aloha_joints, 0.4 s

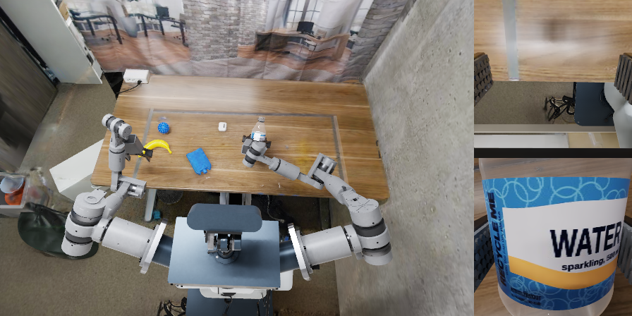R joints -46 97 47 -96 -12 102 72, 547 -112 120, 74 -16 -66, -21 -98 0, 66. L joints 42 92 -98 -108 -22 148 -29, 389 428 157, 4 -1 -100, 0 -100 1, 81. Camera -150 -27 1259, 46 1 -89, 4 -100 1
[0.731, 1.605, -1.717, -1.892, -0.381, 2.591, -0.509, 1.00, -0.802, 1.688, 0.820, -1.676, -0.213, 1.786, 1.264, 0.82]

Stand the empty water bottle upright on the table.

[0.731, 1.605, -1.717, -1.892, -0.381, 2.591, -0.509, 1.00, -0.864, 1.709, 0.586, -1.647, -0.531, 1.727, 1.423, 0.77]
